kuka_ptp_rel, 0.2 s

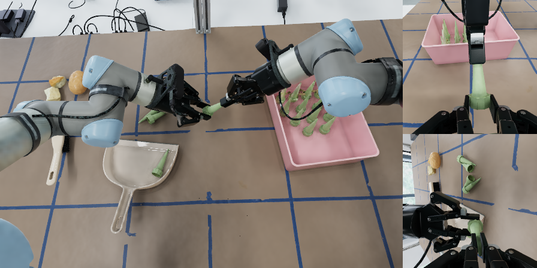R joints 88 -73 106 -115 -41 -8, 545 -59 195, -5 76 -65, 1 -65 -76, 9. L joints -94 -112 -110 -43 41 84, 541 -4 152, 0 -77 -64, -100 0 0, 33. Camera 177 -14 797, 42 3 -91, -2 -100 -5

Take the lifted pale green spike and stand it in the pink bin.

R: PTP_REL {A1 -1.08, A2 -1.64, A3 -1.17, A4 3.42, A5 -3.98, A6 -1.29}
R: GRIP(0.0)
L: PTP_REL {A1 1.20, A2 1.78, A3 -0.52, A4 -2.95, A5 1.20, A6 0.24}
L: GRIP(48.2)
